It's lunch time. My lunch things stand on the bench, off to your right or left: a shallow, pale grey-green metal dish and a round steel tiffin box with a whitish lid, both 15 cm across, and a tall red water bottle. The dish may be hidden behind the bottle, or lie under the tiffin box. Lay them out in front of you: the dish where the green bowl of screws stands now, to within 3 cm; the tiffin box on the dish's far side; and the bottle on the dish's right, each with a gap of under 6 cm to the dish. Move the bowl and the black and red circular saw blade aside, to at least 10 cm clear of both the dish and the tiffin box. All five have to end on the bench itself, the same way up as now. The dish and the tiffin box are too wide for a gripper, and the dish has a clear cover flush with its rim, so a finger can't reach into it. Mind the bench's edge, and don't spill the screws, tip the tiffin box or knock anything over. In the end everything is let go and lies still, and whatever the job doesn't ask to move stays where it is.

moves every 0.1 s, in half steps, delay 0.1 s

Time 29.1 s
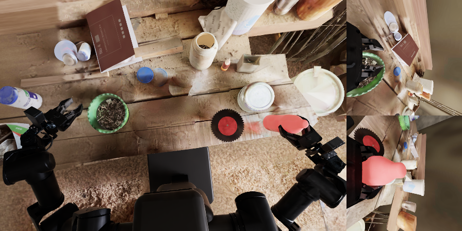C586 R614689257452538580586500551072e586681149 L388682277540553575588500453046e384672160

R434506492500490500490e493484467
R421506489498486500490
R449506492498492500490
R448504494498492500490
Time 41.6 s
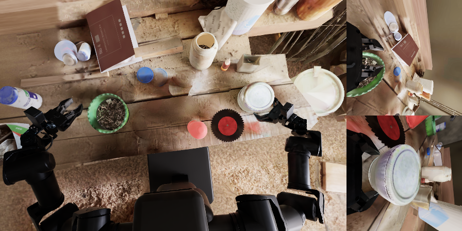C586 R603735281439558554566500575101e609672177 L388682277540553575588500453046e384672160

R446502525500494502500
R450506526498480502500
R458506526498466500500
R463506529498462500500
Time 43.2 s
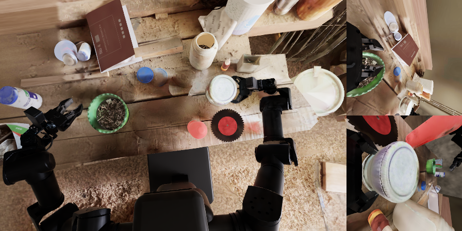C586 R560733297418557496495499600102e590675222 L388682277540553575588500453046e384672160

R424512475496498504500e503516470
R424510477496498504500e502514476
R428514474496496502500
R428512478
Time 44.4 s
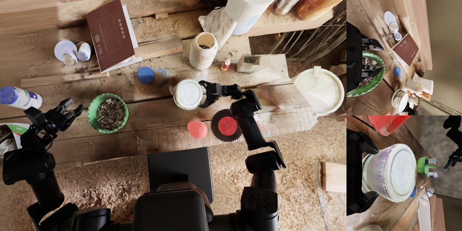C586 R515733291413550497495498600102e583685212 L388682277540553575588500453046e384672160

R437510481
R449510484
R469510487
R475508488
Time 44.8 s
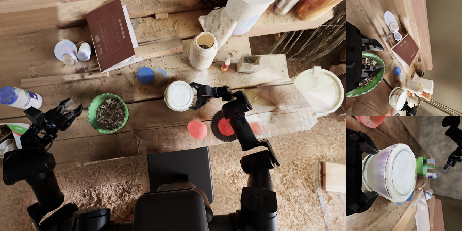C586 R506733290413548496494499600102e579687212 L388682277540553575588500453046e384672160

R475508490496500502500
R471508487
R477508490
R481508490
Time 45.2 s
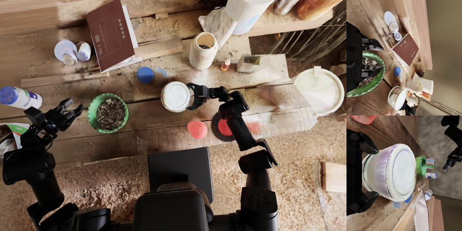C586 R502733289412547496495499600102e578687212 L388682277540553575588500453046e384672160

R481508490
R481508490
R481508490
R485508491
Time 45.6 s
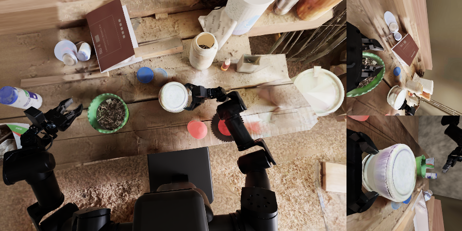C586 R500733289412547496495499600102e577688212 L388682277540553575588500453046e384672160

R491508493
R495508494
R497508494
R497508494
R497508494
R497508494
R497506494
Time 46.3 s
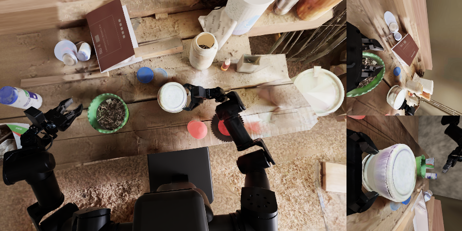C586 R499733288412547496495499600102e576688212 L388682277540553575588500453046e384672160

R498506496
R500506496
R500506496
R500506496
R500506496
R500506496
R500506496
R500506496
R500506496
R500506496
R518500498 L522510504500508500500
R536494497 L542518506500516498500
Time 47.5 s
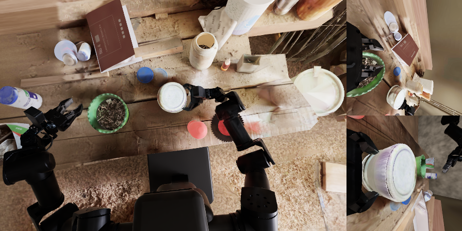C586 R499733288412547495494500600102e577688211 L389683277541553574587501451046e384672160

R546472498500502498493 L560528507500524498509
R542450504503502494493 L563530509500528500509
R534448503503500494495 L560528507500524500506
R520468504 L560528507500524500508
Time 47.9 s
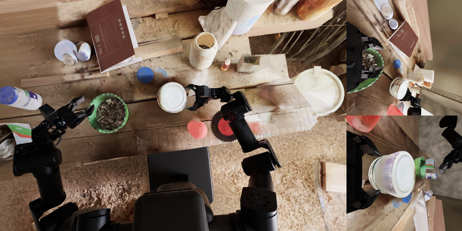C586 R506727287413550495495501600095e582686210 L401688278554552566578500437054e383672162

R510488503 L566530508500528500507
R504496500 L557526509500526500505
R504498500 L557526509500524500508
R506498503 L561528509500526500508
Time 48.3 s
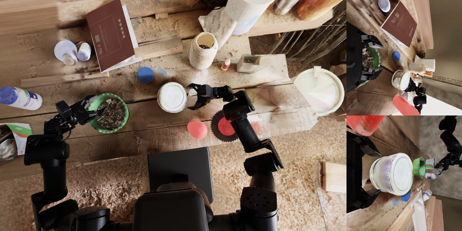C586 R507726287414550495495501600095e583686210 L414693280565552556565500424062e382672166

R506496503 L558526507500524500505
R504496502 L555524509500524500508
R504496502 L561526509500528500507
R504496502 L557524509500526500505
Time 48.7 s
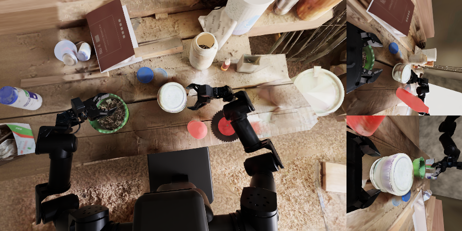C586 R507726287414550495495501600095e583686210 L424698281573552544552500414070e383672172

R504496502 L557524511500524498508
R504496502 L563526511500526498507
R504498502 L557524509500524498505
L559522511502524500509
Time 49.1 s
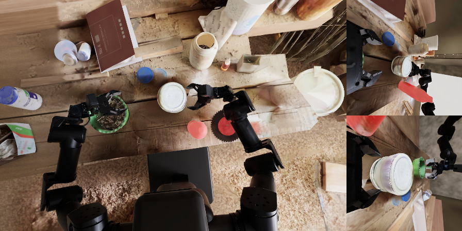C586 R507725288414550495495500600095e583686210 L438704282581551528533499406079e386675182

L563524511502526500508
L561522509500524498506
L559524509500522498507
L563528509502520500506
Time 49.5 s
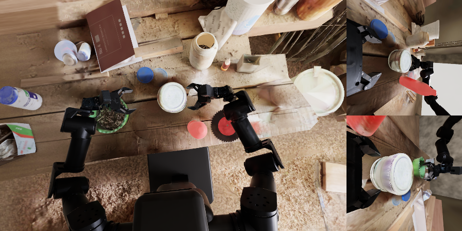C586 R507725288414550495495500600095e583686210 L448709283585550516519500402088e391677189

L567532510500520500500
L566532508500514500500
L564534507500508500500
L560532505500506498500e543520518
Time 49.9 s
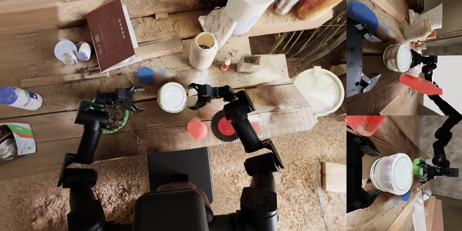C586 R507725288414550495495500600095e584686210 L462716285586550506507500400092e399681197

L538522503e531516513
L530518503
L528520502
L532518501
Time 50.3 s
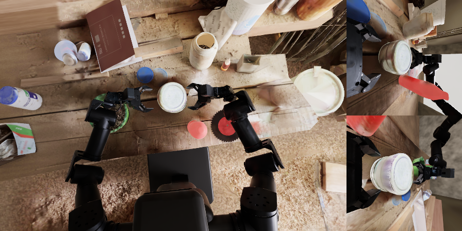C586 R507725288414550495495500600095e584686210 L469720286587550505506500400092e404683199

L524514500
L518512502
L514510501
L512508501
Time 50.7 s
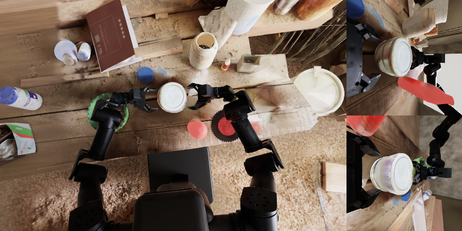C586 R507725288414550495495500600095e584686210 L474723286587550505506500400092e407684200

L512506501
L512506501
L510506503
L508506503
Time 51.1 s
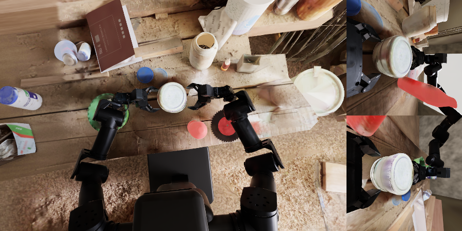C586 R507725288414550495495500600095e584686210 L476725286587550505505500400092e408685200

L504504502
L502500500
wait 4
R492500499 L506502503
R486500501 L512502503
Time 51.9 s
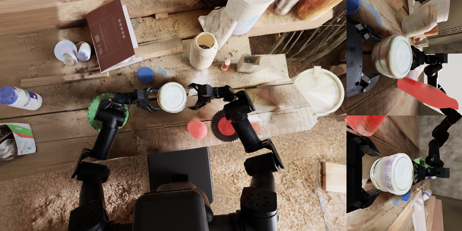C586 R507725288414550495495500600095e583686210 L477725286587550505506500400092e409685201

R476500500 L518500502
R470498501 L516500501
R472496500 L516500499
R482494500 L510498499
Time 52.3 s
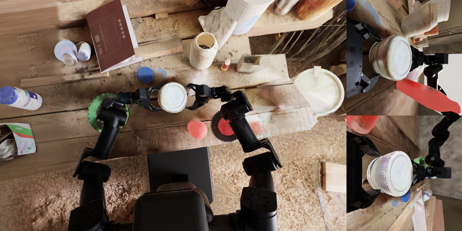C586 R504726287414550495495501600095e582686210 L479725286587550505506500400093e410685201

R484496501 L510498501
R484496503 L512500501
R480496500 L514500501
R478496500 L516500499
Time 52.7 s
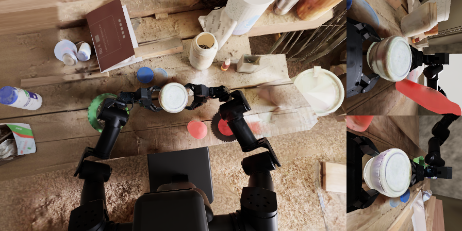C586 R502726288414551496495501600095e581687211 L480725287586550505506500400094e410685202

R476496498 L516498499
R476496498 L516498497
R478494496 L516498497
R480494496 L516496497
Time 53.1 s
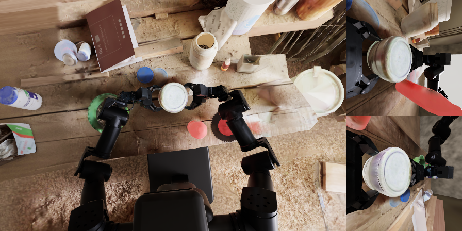C586 R502726288414551496496501600098e580687211 L480726287586551505506500400096e411685202

R480494494502498502507 L516496495
R480494494 L516498495
R480494494 L516496495
R480494494 L516496495
R480494494 L516496495
R480494494 L516496495
R480494494 L516496495
R480494494 L516496495
R480494494 L516496495
R480494494 L516496495
R480494494 L516496495
R480490494 L516492495
R480484494 L516486495
R480474494 L516476495
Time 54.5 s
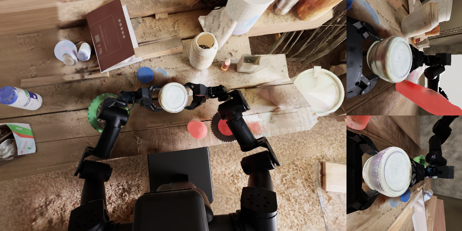C586 R502726288415552496496501600098e580687211 L480725287586551506507499400096e411685202

R480468494 L516470495
R482466496 L514468497
R484464497 L516466497
R484470497 L516472497
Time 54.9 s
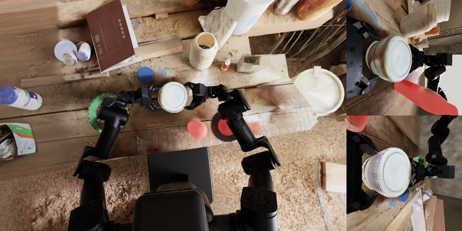C586 R501723288415552496496501600098e581686211 L481722287585552505507499400096e410685202

R484478497 L514480497
R482486496 L514488497
R482486496 L514488497
R482486496 L514488497
R482486496 L514488497
R482486496 L514488497
R482486496 L514488497
R482486496 L514488497
R482486496 L514488497
R482486496 L514488497
R482486496 L514488497
R482486496 L514488497
R496486498 L528488498
R508488499 L540488499
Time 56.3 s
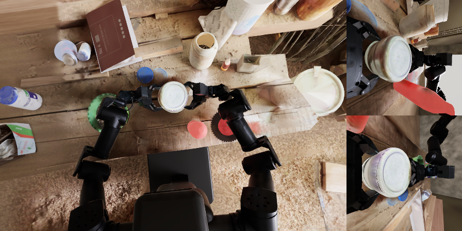C586 R502721288415552496496501600098e582686211 L481721287586552506507499400096e410685203

R528488502 L560490503
R540492501 L572492502
R546492502 L576490503
R546494502 L576490503
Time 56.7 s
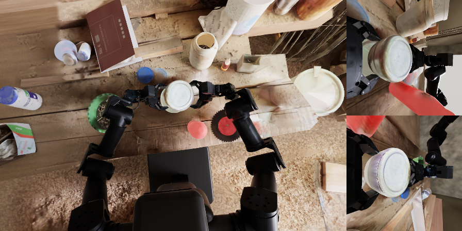C586 R511721290415552496496500600098e586684211 L491721289586551506507499400096e415686205

R544494504 L576488505
R544494504 L576488503
R544492504 L576488503
R546494502 L576488503e529490531
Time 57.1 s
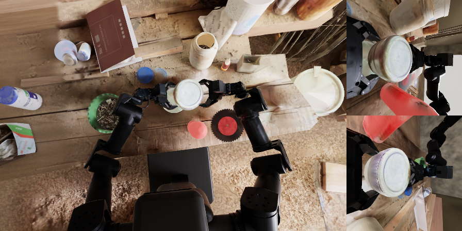C586 R523721291415552496496500600098e590682210 L503721290586551506507499400096e422686209

R546494504 L576488503e525486532
R544494504 L574488504
R544494504 L576488505
R546494504 L576486505
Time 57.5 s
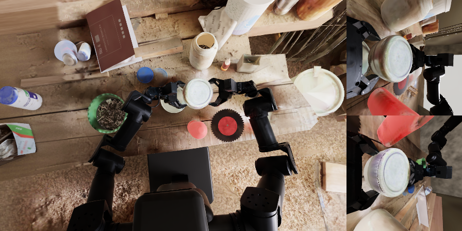C586 R533721292415552497496500600098e593680210 L513722291586551505507499400096e426684213

R544492504 L576486505
R544492504 L574484504e531478533
R538502503 L568494504e525476534
R530512505 L558502505504504498508
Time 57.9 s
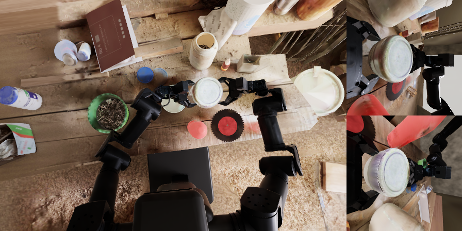C586 R546721294414552497496500600098e596678211 L526723293586551505507499400097e434682217

R510510501 L540498501
R492514499 L524504500
R484522501 L514510499e501488512
R484526499 L514514497e499488514
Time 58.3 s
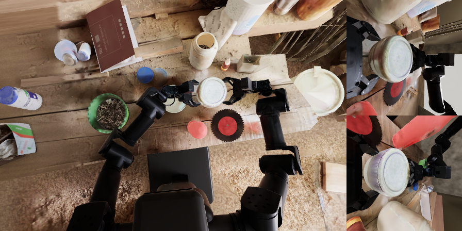C586 R550725294415552496496500600098e595677212 L530727293586551505507499400097e436680220

R482512498 L512502499
R482508498 L512498499
R484510499 L514498499
R484512499e497498510 L514500497
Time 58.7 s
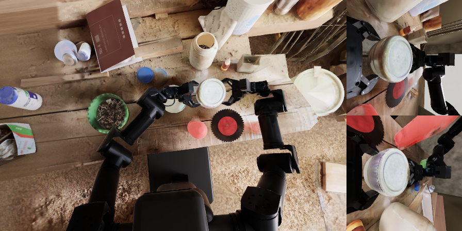C586 R550729294414551497496500600098e594678214 L529730293585552505506499400097e436679222

R484510499e499496508 L514498499e499488514
R486508499 L516498499e499486516
R482508498 L512502499
R482506498 L510502497
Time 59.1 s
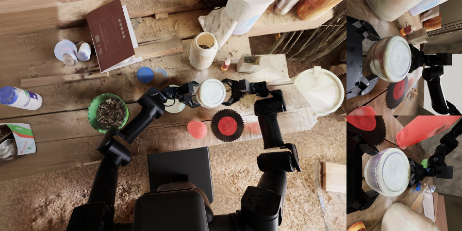C586 R550731294414552497496500600098e594677215 L530731293586551505506500400098e436678223

R480504498 L508502497
R480504496 L508500497
R482504496 L508500495
R482504496 L508500495
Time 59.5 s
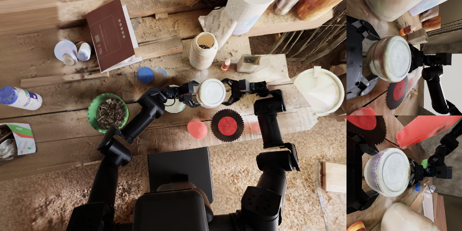C586 R550731294414551497496500600099e593677215 L530731294586550505506500400098e436678223

R482502496 L508500495
R482502496 L508500495
R482502496 L508500495
R482502496 L508500495
R482502496 L508500495
R482502496 L508500495
R482502496 L508500495
R482502496 L508500495
R482502496 L508500495
R482502496 L496498496
R484502497 L484498495
R486502497 L464488495498498500500
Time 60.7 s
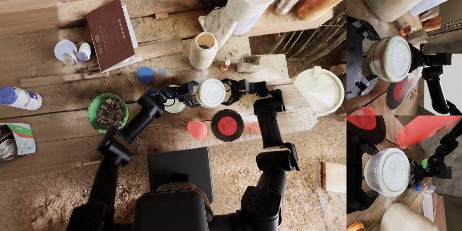C586 R549731294414551496495500600098e593677215 L529731293586550505506501400097e434678222

R492502497 L450478498498494502500
R494502499 L452480502498480504507
R496502500 L466484499496470506500
R496502500500500502514 L477488490494468505506e458510474
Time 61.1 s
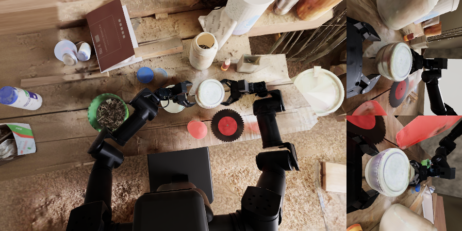C586 R549731294414551496495500600096e593678215 L521728294584553513516499401094e426679220

R496500500 L478490494494466505500e468508477
R496500500500500500496 L476494494493468507500
R498500500500500500493 L481492492493468507500
R500500500500500500494 L480490494493466507506
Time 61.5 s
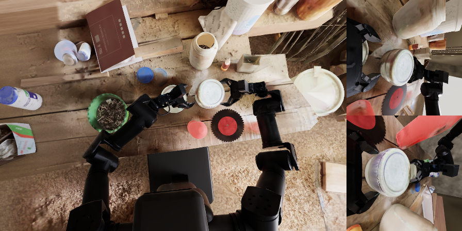C586 R549731294414550496495500600101e592678216 L516727293575559531540496409091e421682214

L480490494494466505500
R502500500e508492505 L482490494494466503505
R504500500e508490505 L482490494494466505500
R506502501 L484490495494466505500
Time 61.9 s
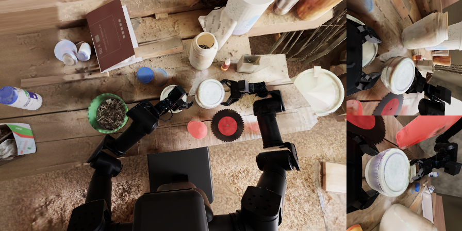C586 R549731294413550496495500600097e593677216 L510726293561564546562496422087e423686209

R504500502 L484490495494466505500
R504500502 L480492494494466505506e536518477
R504498502 L480492494494466503500e536514481
R502498502 L474492496494466505500
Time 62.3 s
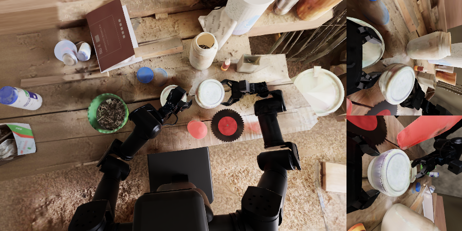C586 R550732294414550496495500600097e594676216 L506724293544569557580498440084e432690204

R504498502 L474490494494466505500
L474488494494476501507
L474492494496486500500e497502494
L474494498498490500500e478498502
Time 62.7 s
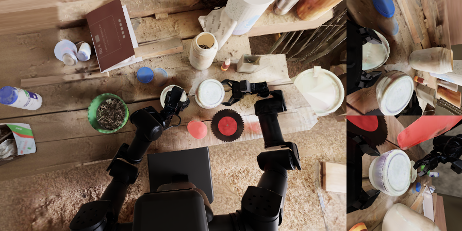C586 R551732294414550496495500600097e594676216 L500722291530573561590499457081e439693200

L476494502500492502500
R500500502 L482494500
R502500500 L486494499498496500500
L486498497e479496506
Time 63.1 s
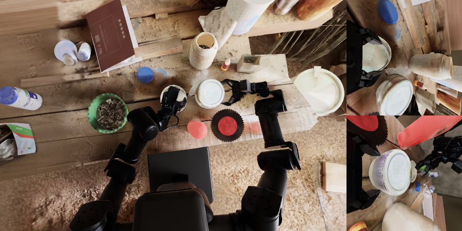C586 R551731294414550496495500600097e594676216 L496721291526574562592500462080e437693200

L490496499500496500500e473494510
Re508492505 L482498502500494502500
Re508492505 L492498499
L496498500e485496507
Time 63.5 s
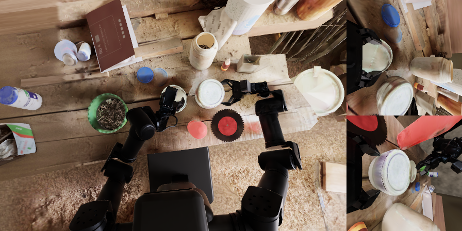C586 R551731294413550496495500600097e594676217 L494721291524574563594500465080e434692200

Le485496507
L496500504
hold
hold
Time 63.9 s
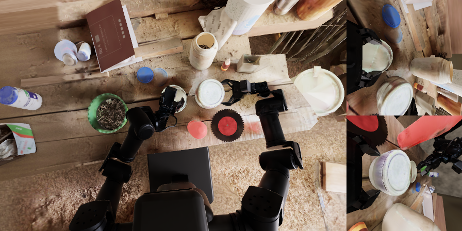C586 R551731294414550496495500600097e595675217 L493720291524574562594500465080e433691202

L504506524498498502500
L510512547
L515512563496496502500
L514514569494494501500e508462569
L516510574494496501500e506454573
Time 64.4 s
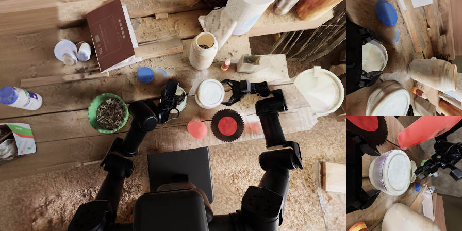C586 R551731294414550496495500600097e595675217 L495723300522577561594499467080e435688208

L506526569496496506500
L511538561494496503500
L509532533494498501500
L501528506496500502500e488482519
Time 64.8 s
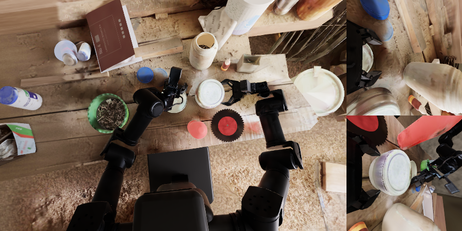C586 R551731294414550496495500600097e595675217 L497729312519580558595500470080e438681219

L497538490496500502500e477492508
L486532477
L489512467
L494502447
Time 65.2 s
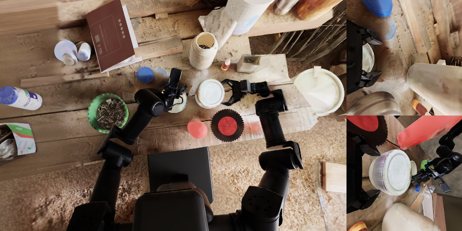C586 R551731294414550496495500600097e595675217 L497734309517581556595500470080e434681219

L492504431500504498500e455526458
L496504449e460514474
L492506449
L496502435502502500500
